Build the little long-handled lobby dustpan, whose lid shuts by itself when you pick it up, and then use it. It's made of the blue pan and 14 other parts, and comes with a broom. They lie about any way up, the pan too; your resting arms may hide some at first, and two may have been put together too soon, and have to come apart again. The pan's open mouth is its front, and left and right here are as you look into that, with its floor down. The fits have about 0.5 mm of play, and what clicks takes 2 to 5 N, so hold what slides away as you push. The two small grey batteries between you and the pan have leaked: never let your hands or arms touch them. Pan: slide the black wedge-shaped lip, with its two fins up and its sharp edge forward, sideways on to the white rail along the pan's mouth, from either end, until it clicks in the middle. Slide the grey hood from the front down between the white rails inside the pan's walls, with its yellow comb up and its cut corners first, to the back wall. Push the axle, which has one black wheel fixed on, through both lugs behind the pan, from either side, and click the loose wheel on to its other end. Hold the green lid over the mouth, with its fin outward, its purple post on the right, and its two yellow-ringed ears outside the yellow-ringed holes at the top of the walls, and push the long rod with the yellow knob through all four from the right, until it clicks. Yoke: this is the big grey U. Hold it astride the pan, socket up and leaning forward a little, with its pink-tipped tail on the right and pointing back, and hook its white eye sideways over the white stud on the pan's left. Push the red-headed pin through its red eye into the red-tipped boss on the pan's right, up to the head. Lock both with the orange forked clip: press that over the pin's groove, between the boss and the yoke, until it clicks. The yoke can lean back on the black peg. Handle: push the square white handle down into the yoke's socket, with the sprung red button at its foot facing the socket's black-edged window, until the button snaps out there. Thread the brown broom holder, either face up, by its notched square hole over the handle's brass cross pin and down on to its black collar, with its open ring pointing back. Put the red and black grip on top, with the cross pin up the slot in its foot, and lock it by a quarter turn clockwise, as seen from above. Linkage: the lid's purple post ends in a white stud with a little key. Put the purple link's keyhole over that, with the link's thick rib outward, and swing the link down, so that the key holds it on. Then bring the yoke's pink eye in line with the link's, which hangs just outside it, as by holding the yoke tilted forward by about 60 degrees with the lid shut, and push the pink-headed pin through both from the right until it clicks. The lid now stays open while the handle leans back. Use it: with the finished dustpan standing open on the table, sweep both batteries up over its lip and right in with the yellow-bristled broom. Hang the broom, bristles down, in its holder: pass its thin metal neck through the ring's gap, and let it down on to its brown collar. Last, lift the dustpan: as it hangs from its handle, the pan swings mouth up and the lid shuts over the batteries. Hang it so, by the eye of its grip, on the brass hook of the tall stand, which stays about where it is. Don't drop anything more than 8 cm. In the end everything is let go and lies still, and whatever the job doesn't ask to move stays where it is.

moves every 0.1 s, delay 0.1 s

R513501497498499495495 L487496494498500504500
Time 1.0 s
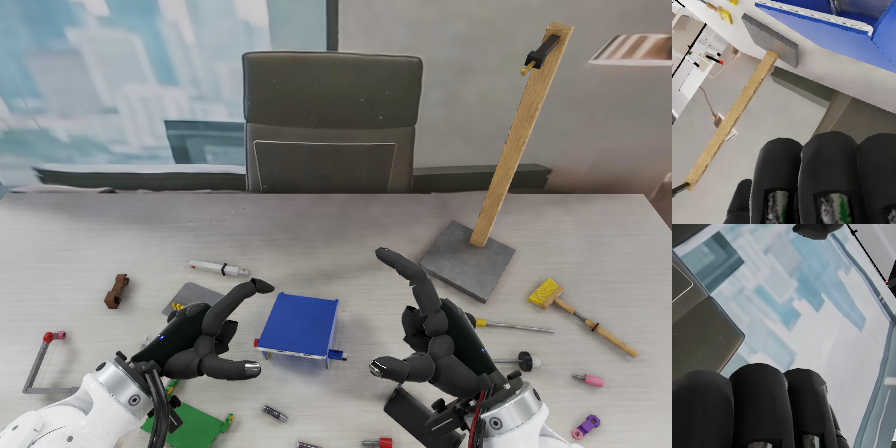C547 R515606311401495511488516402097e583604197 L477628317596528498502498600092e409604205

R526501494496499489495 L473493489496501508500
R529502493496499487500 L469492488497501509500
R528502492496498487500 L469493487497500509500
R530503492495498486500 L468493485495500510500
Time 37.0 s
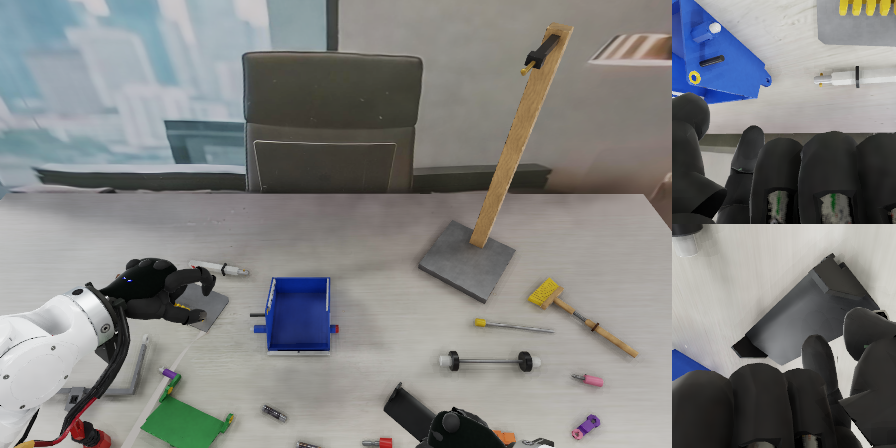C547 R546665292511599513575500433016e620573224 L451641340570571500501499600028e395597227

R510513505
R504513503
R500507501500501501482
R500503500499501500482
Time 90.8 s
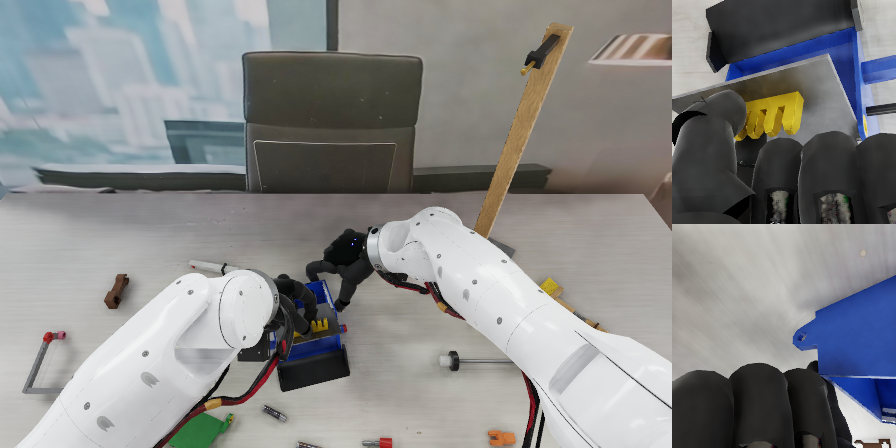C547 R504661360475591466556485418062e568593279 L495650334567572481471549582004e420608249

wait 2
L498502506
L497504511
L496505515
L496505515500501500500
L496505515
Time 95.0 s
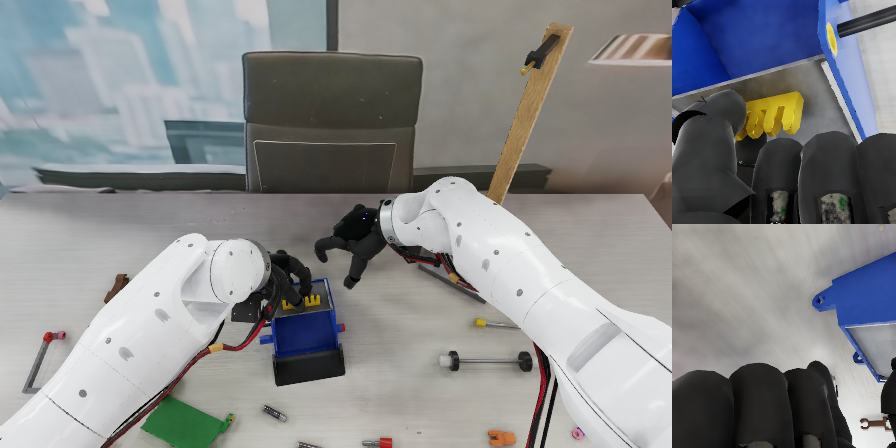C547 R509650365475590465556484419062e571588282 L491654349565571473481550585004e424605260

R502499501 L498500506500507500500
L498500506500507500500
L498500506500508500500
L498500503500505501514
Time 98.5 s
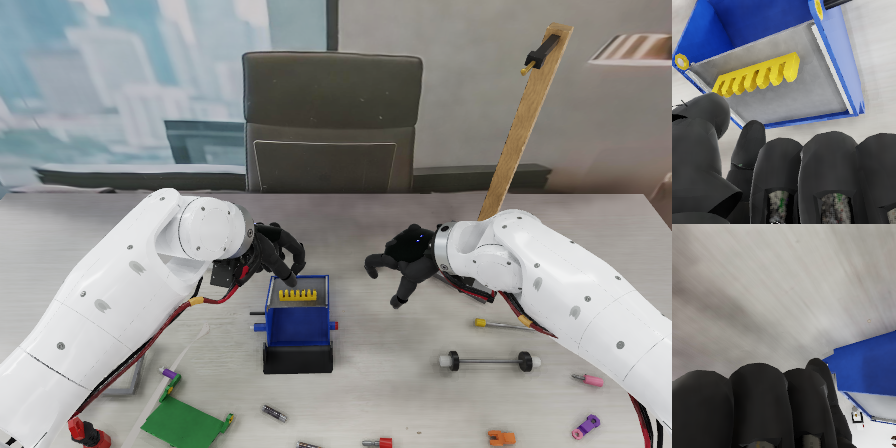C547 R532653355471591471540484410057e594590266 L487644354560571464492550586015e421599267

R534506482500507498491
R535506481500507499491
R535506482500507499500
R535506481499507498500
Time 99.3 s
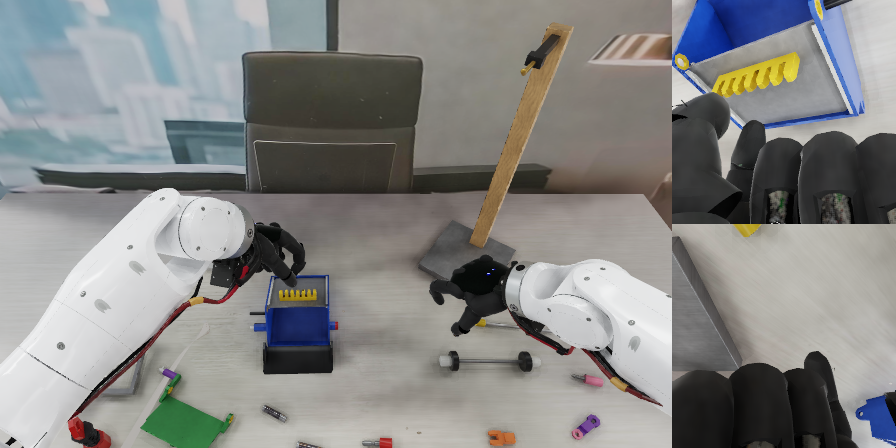C547 R557656342467592479520485403046e610584248 L487644354560571464492550586015e421599267

R534506481499506498500
R534506481499506498500
R534505482500507499500
R532506482500507499500
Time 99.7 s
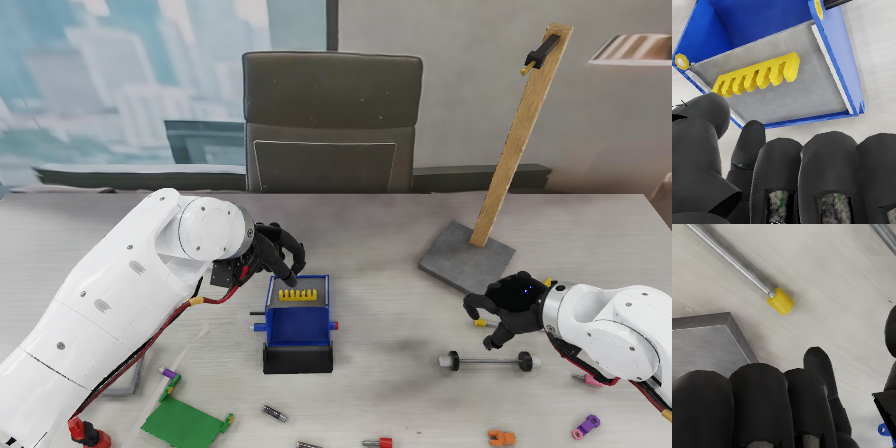C547 R570658336465592482511485402040e616579241 L487644354560571464492550586015e421599267

R521505487499504498500
R516503490499503499492
R515501492500503500492
R517503491500503499500
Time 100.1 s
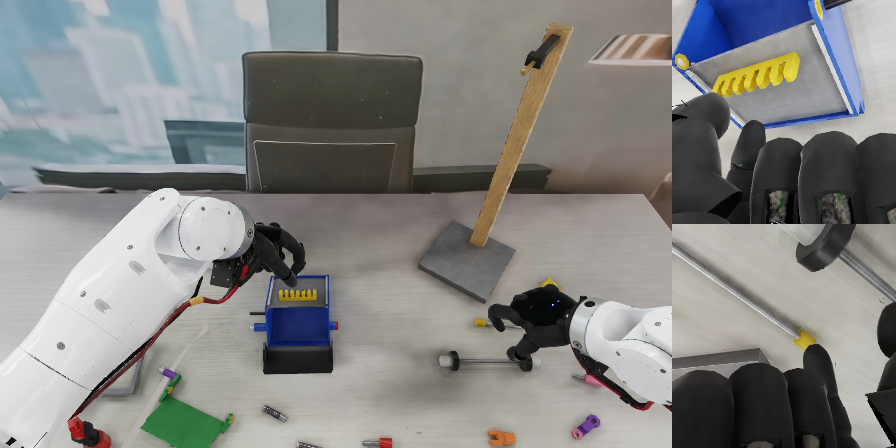C547 R579659332465592484504485401034e618575237 L487644354560571464492550586015e421599267

R513502492
R510502494500502499500
R508501495
R507501495
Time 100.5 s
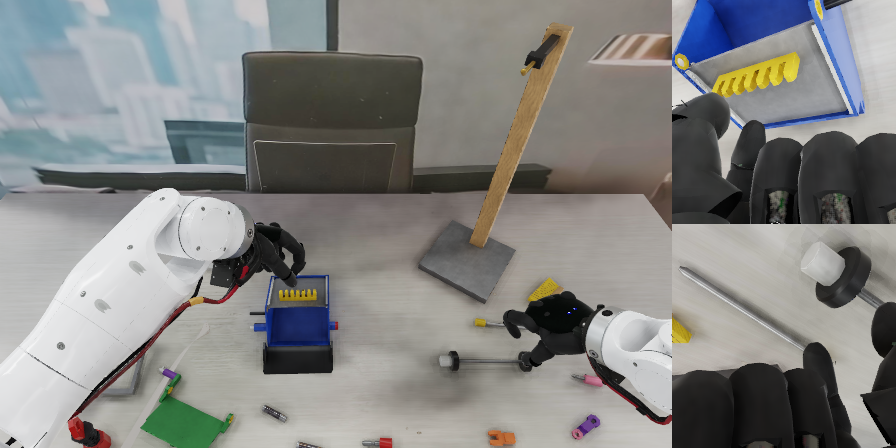C547 R584660329465593486501485401032e620572235 L487644354560571464492550586015e421599267

R507501496500501500500
R507501496500502500500
R507501496
R504500497
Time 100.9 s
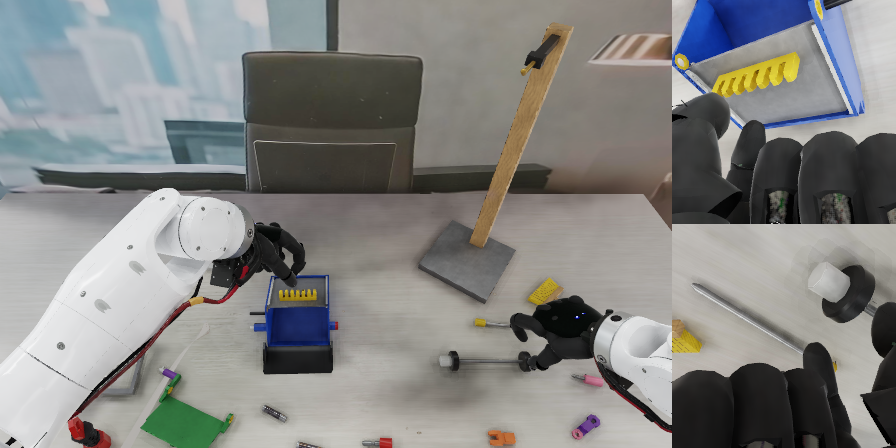C547 R586661328465593487499485401032e620571234 L487644354560571464492550586015e421599267

R502500499
hold
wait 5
R506508498508501500500
R512516496516501500500
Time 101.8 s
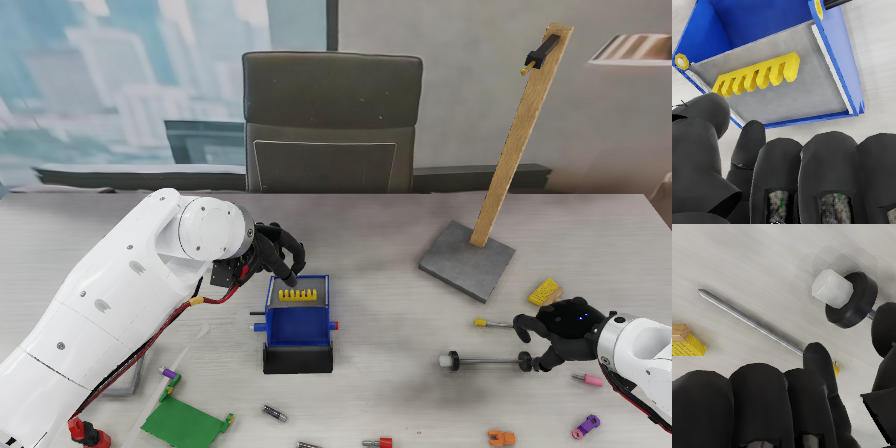C547 R587660329465593490499489401032e621570233 L487644354560571464492550586015e421599267

R511523489513501499500
R506522489509501499500
R496515495505500500500
R489511497
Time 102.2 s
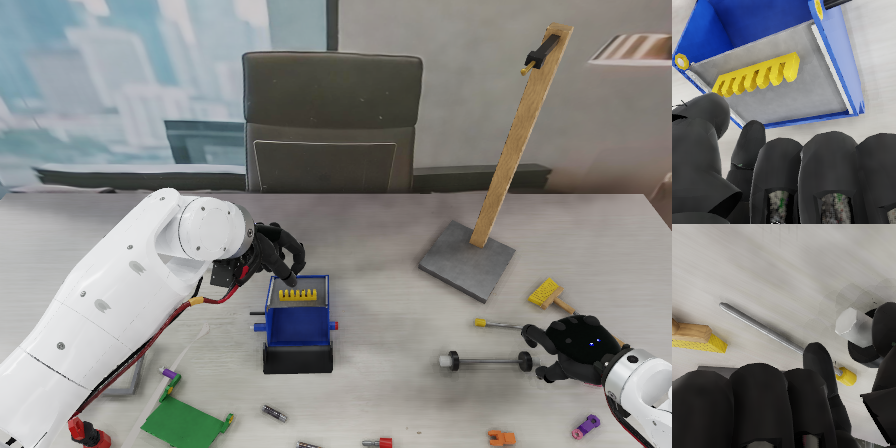C547 R591666327466594507498507400032e620573231 L487644354560571464492550586015e421599267

R490505500500500501469
R495502500500500500469
R499501499499500500491
R499501499499500500491
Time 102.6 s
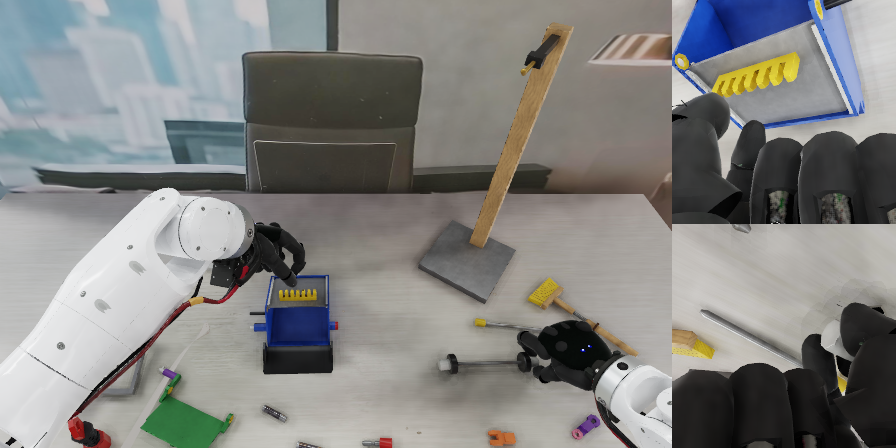C547 R589668327465593508498508400012e619575230 L487644354560571464492550586015e421599267

R499501499500500500491
R499492499
R499484499
R501478500
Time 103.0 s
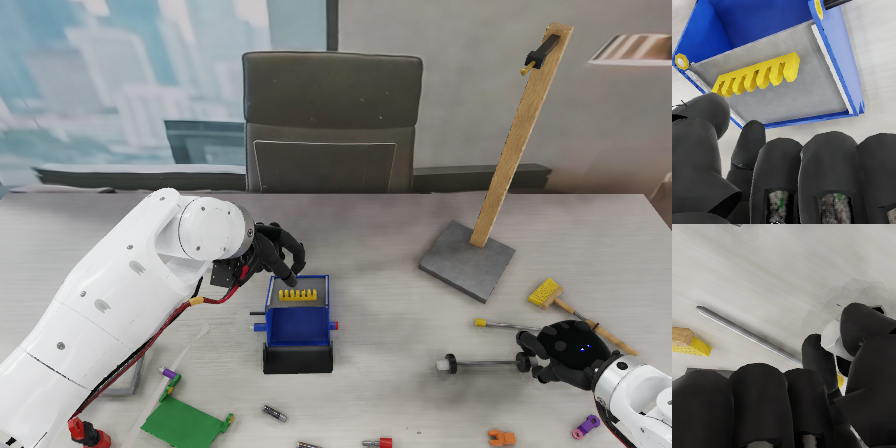C547 R588667326465593508498507400012e619574230 L487644354560571464492550586015e421599267

R502476501
R502485501
R502495501
hold
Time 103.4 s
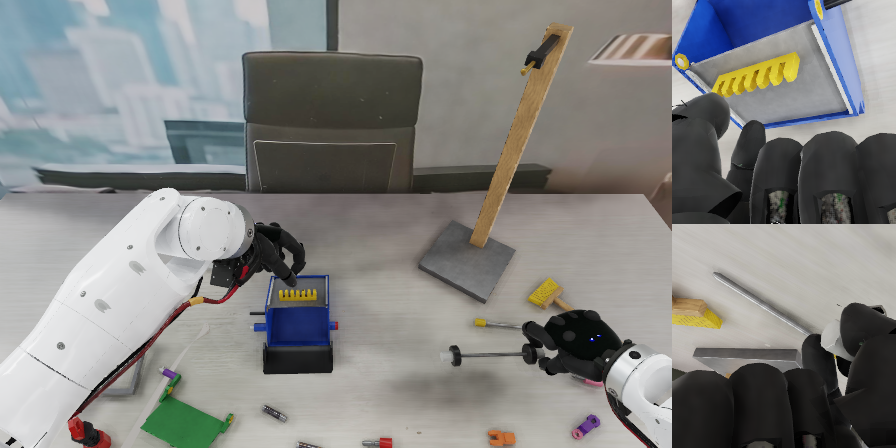C547 R588660326465593508498508400012e622568230 L487644354560571464492550586015e421599267

hold
R488499505500503500491 L515497499498505501508
R474498510500505500491 L530495497496509502508
R469497510500504501491 L532494498496509501500
R468496511501505501491 L532498498496509502507
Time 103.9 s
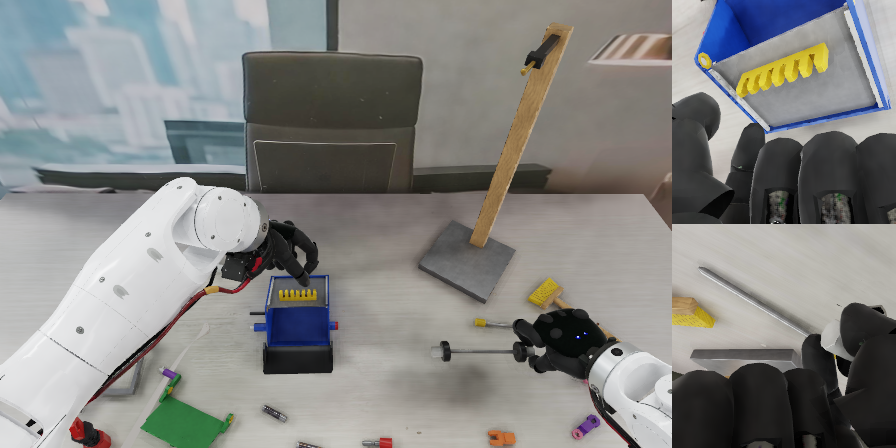C547 R583660328467594509493507400012e621571230 L493642353556571457498553585022e426597271

R466497513501506501491 L533502497495510503507
R469497510501504502491 L529501497496508502500
R470497511501504501491 L527508498496507501500
R471498511500505500491 L526514497496508502500
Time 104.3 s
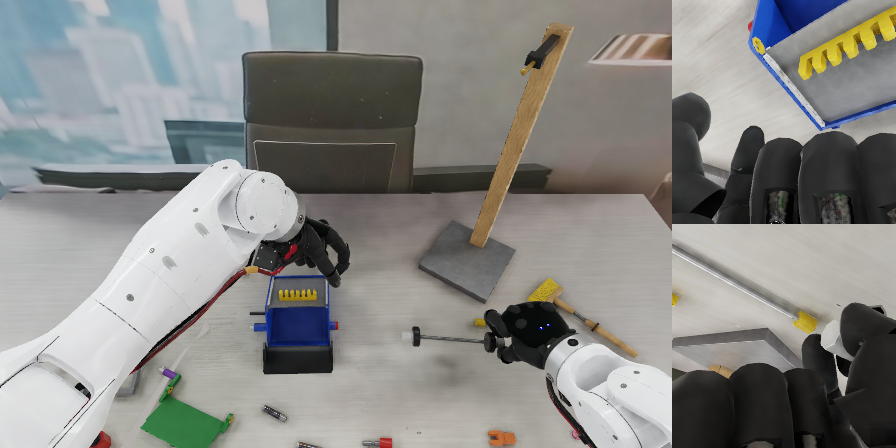C547 R572660332468594512485507401012e618577232 L505643352549569447506558581028e435593278

R468496511501504502491 L526514496496507502500
R481496507501502502491 L515507499498504501500
R485498505500502501491 L511507500499503501500
R487499506500503500491 L512509500499503501500
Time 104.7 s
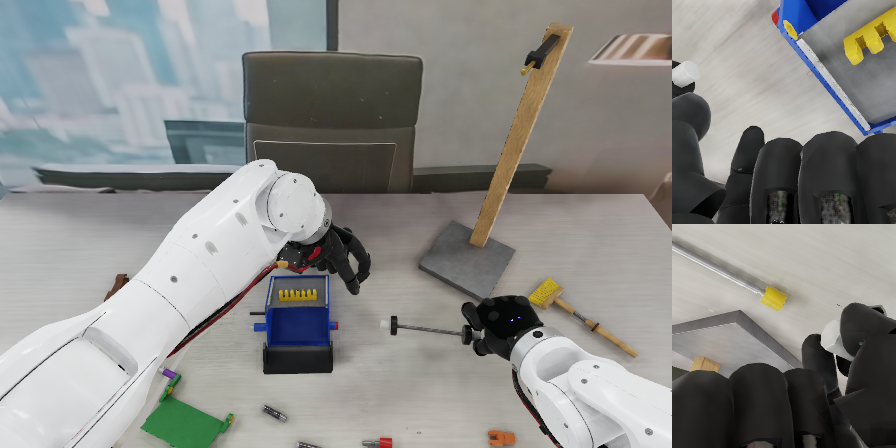C547 R564659335468594513480507402012e614583234 L512648352543567440511562578028e444590282

R483498506 L513508498498504501500
R486497505501502501491 L511507498498503501500
R490498504 L508505500
R490498503 L508505499500502500500
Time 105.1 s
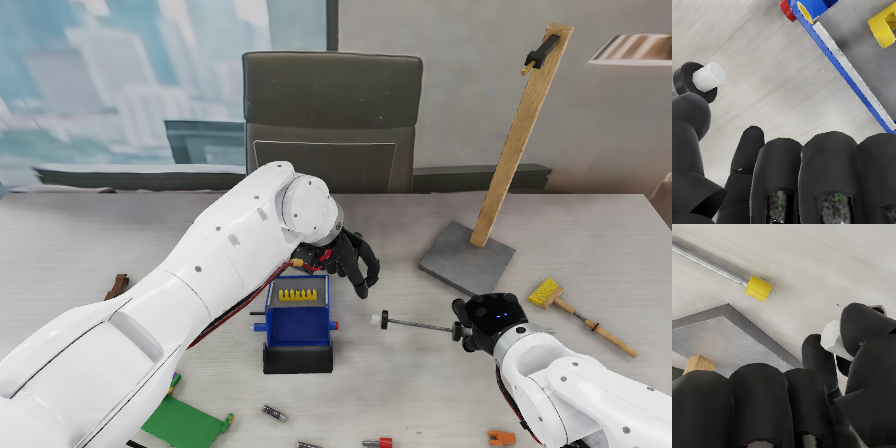C547 R559659336468594515477507403012e612586235 L517651351540566437514564576028e450587284

R492499503500501500491 L507505499500503500500
R492498504 L507505499499502501500
R491498504501502500491 L507504500499502501500
R494498503 L505502500
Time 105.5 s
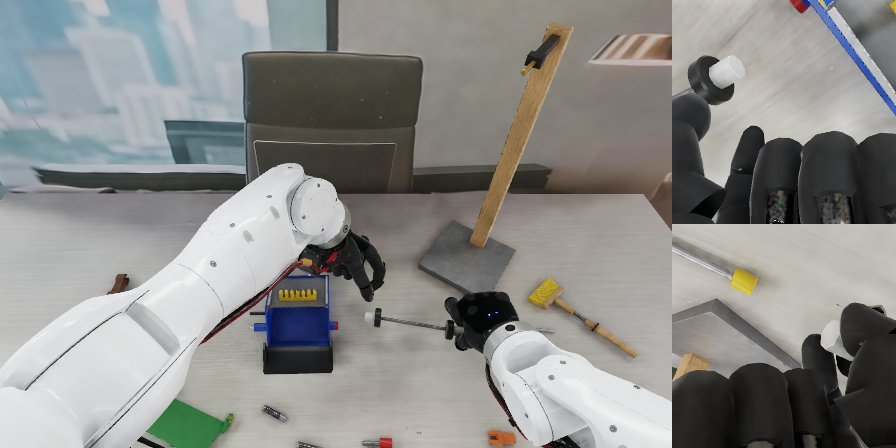C547 R557659337469594515475507403012e610588236 L519653351538566435516565575028e453585285

R495499501 L502501500
R499499501
hold
hold
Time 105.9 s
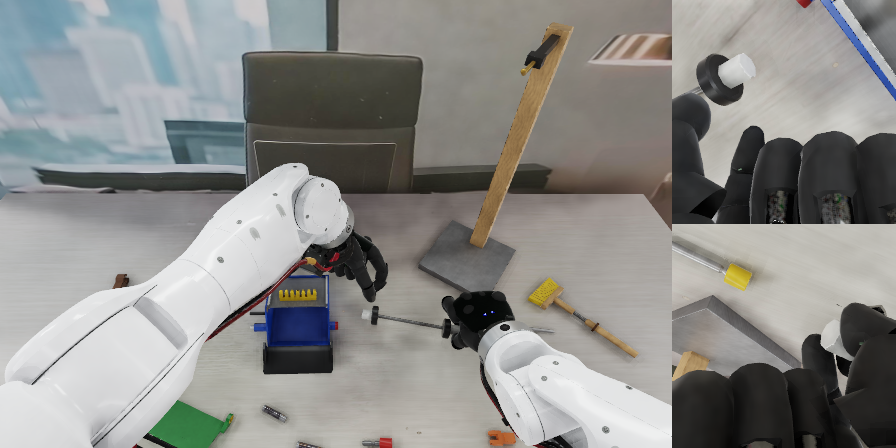C547 R555659337469594516474508404012e610589237 L520653351537566434516565574028e455584286

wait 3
L495507495
L492512492499500500500
L490515491
L492511493498499500500
L496509493
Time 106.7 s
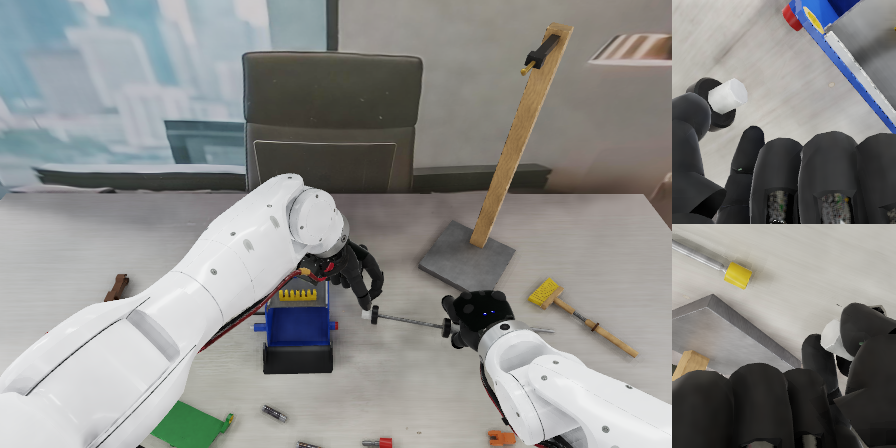C547 R555659338469594516474508404012e610589237 L518657349537565434516566574028e453586284

L498508493
L500507494
L499504497
L502503497
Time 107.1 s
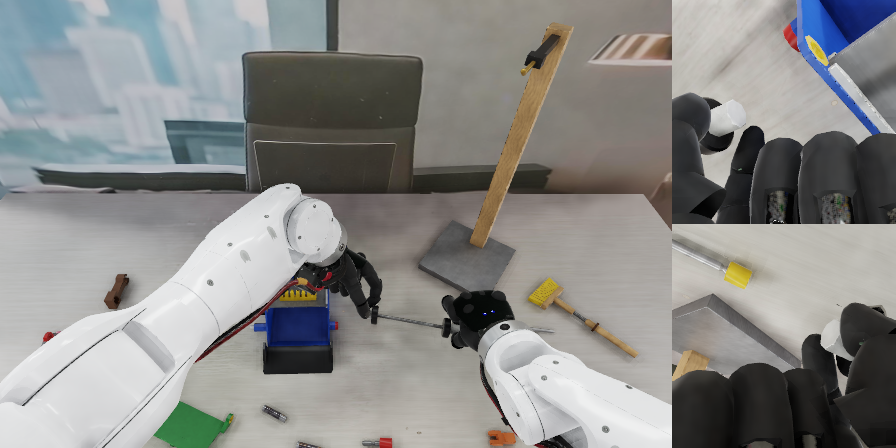C547 R555659338469594516474508404012e610589237 L517659346537565433516566573028e452588283

L504502497
L506503496
L506502497
L503501498500500499470
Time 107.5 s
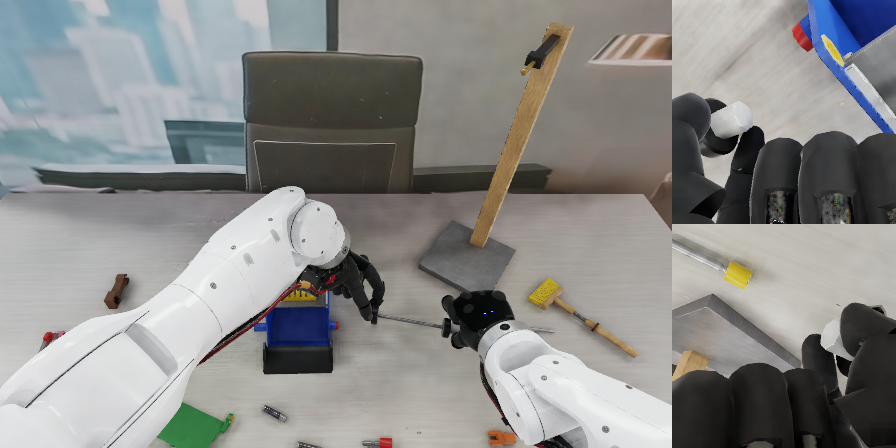C547 R555659338469594516474508404012e610589237 L519660346537565434516566573028e452589283

L501501499499500499470
L500501499499500500491
L500500499500500500491
L500499499500500500491
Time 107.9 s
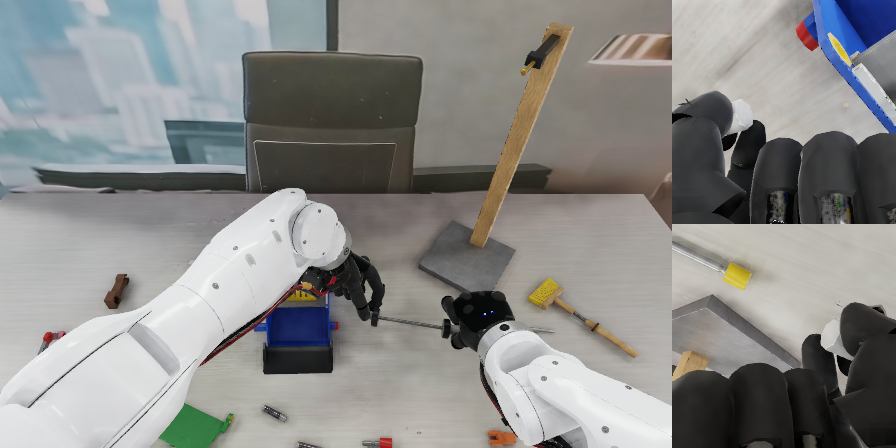C547 R555659337469594516474508404012e610589237 L519660346538565434516566573013e453589283

hold
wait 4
R502499500 L498500500
R502499500 L498500501
R503499499 L498500501502500500491
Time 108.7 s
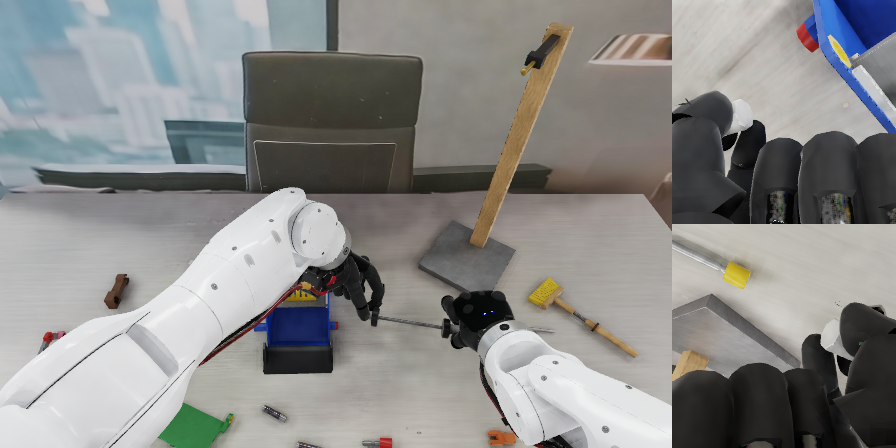C547 R555659337469594516474508404012e610589237 L519660345538564433516566573013e452589282

R503500499 L498500501507500499491
R502500500 L497501501512499497491
R502501499 L496502499515499497491
R502502499 L496502499516500497491
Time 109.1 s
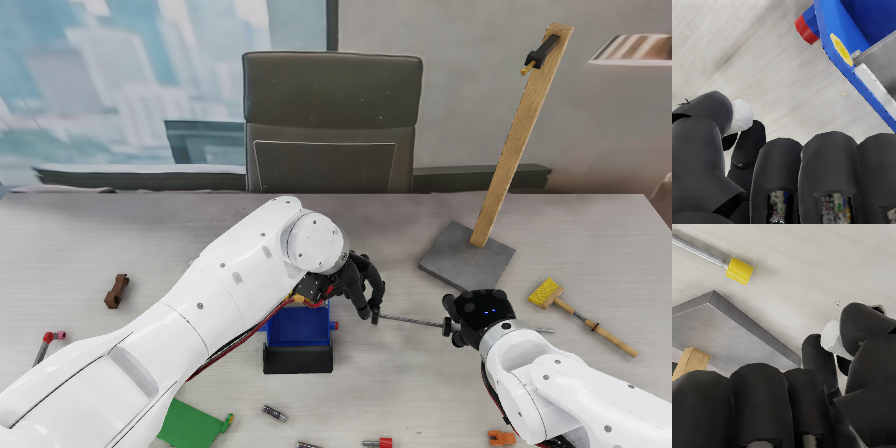C547 R556658338469594516474508404012e610589237 L519659346540571442518557581013e446594278

R502502499 L498502498516500497491
R502501499 L497502499515500497491
R501501499 L497502498509500498491
L498502499
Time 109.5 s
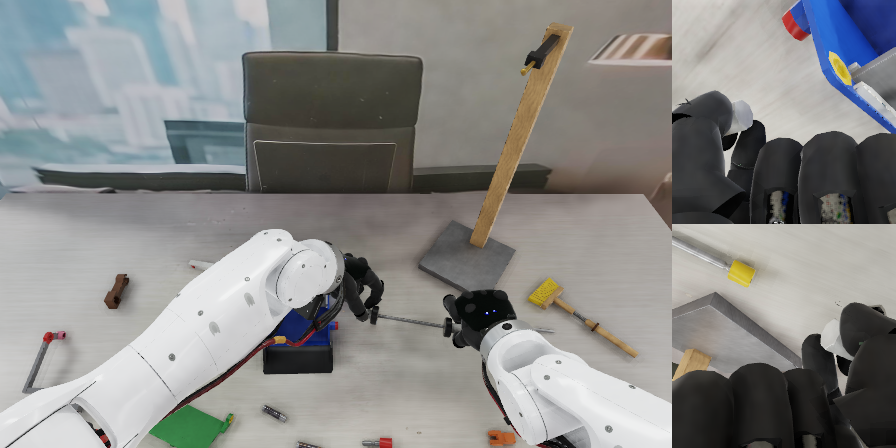C547 R556658338469594516474508404012e610589237 L518659346543579457520538591013e438601271

hold
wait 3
R502500500 L497501501
R504500499 L496500501
R506500499 L495500501
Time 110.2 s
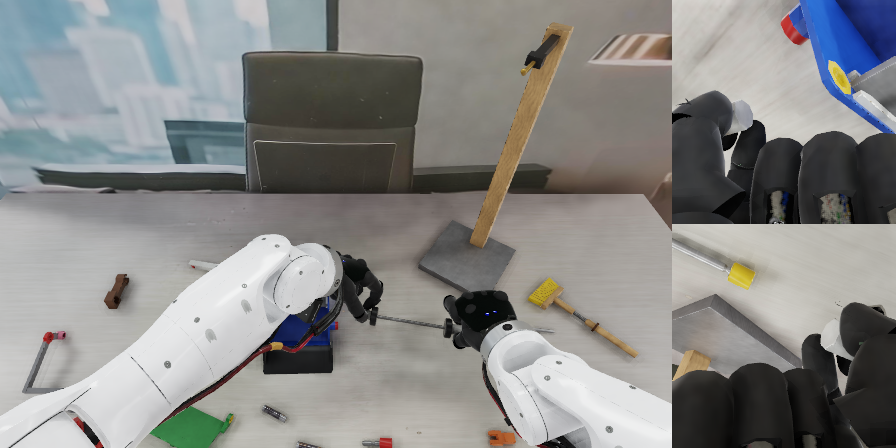C547 R556659337469594516474508404012e610589236 L518660346544580459519536591013e436601270

R506499499 L495500501
R506500498 L497500501
R506500498
R506500498
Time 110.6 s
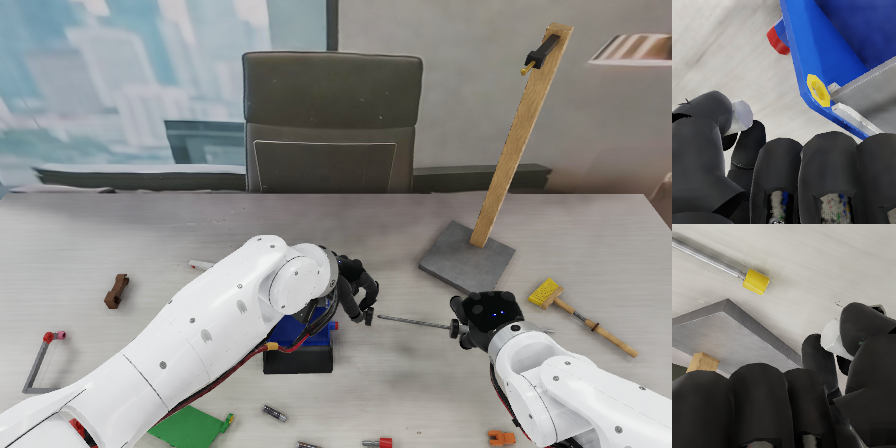C547 R559659337469594516474508404012e611587236 L516660346543580459519536591013e436601270

R505500498
R502500499
hold
hold
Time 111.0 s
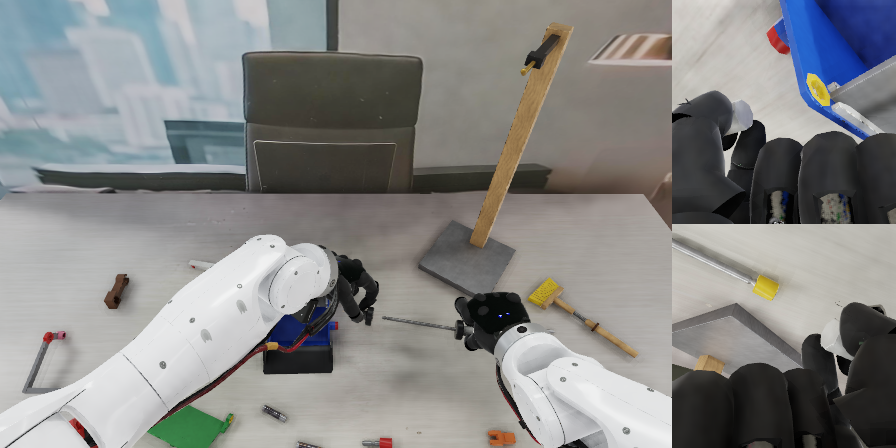C547 R561659337469594516474508404012e612587236 L516660346543580459519536591013e435601269

hold
R492500513501497500491 L493489502503498498491
R485500526502495501491 L486478503506495497491
R482498530503495501491 L484477503506495496491
R481498530503495501491 L485478502506496496491
R480499532503495501491 L483477502506495496491
